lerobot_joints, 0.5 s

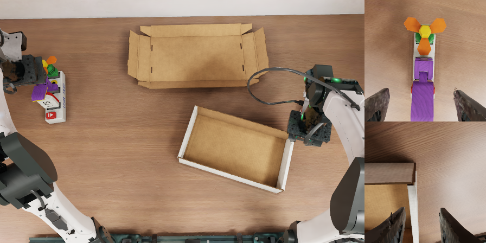R joints -6 99 71 -68 3 13, 275 -289 86, -13 -5 -99, -31 -95 9, 35. L joints 28 117 113 -65 8 17, 436 448 179, 36 4 -93, 15 -99 1, 69. Camera 33 30 886, 35 1 -94, -1 -100 -1
{"right_j1.pos": -5.6, "right_j2.pos": 98.6, "right_j3.pos": 70.6, "right_j4.pos": -68.3, "right_j5.pos": 3.4, "right_j6.pos": 12.8, "right_grip.pos": 37, "left_j1.pos": 28.0, "left_j2.pos": 116.8, "left_j3.pos": 113.2, "left_j4.pos": -65.0, "left_j5.pos": 7.6, "left_j6.pos": 17.0, "left_grip.pos": 73}

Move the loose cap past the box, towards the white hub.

{"right_j1.pos": -13.7, "right_j2.pos": 112.9, "right_j3.pos": 91.1, "right_j4.pos": -70.1, "right_j5.pos": 0.0, "right_j6.pos": 30.1, "right_grip.pos": 80, "left_j1.pos": 28.0, "left_j2.pos": 116.8, "left_j3.pos": 113.2, "left_j4.pos": -65.0, "left_j5.pos": 7.6, "left_j6.pos": 17.0, "left_grip.pos": 74}
